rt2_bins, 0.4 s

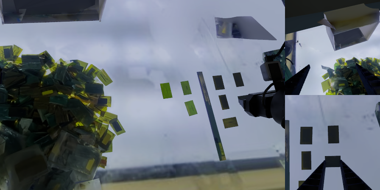R 352 -341 17, 43 3 -90, 6 -100 0, 32. L 445 320 227, 81 -21 -55, -27 -96 -3, 103. Camera 159 193 847, 26 -27 -93, -15 -96 24

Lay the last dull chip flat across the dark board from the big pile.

0 128 126 128 128 129 128 138 128 128 128 128 128 128 0
